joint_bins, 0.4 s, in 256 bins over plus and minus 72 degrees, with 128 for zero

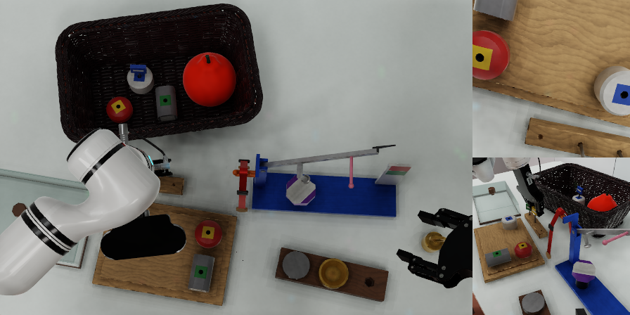R joints 75 92 -93 112 110 107 168, 249 -188 172, 39 66 -64, 86 -52 0, 51. L joints -34 -111 -66 -87 -23 86 -51, 366 180 57, 27 3 -96, -12 99 0, 24. Camera 93 41 1025, 29 0 -96, 1 -100 0

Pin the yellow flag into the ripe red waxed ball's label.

128 128 128 128 128 128 128 212 126 130 125 121 125 136 127 0
